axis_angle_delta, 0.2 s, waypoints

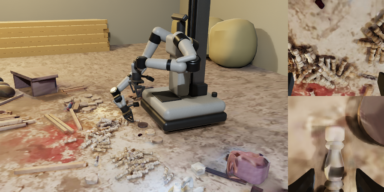R 320 -70 23, -49 8 -87, 17 99 -1, 43. L 364 189 323, 3 2 -100, -2 100 2, 90. Camera 833 1718 890, -30 -89 -34, -95 32 0

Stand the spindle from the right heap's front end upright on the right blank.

right position: 0.0 -0.1 -0.3; rotation: -0.24 -0.79 -0.56 0.5; gripper: 4.0
left gripper: 8.9
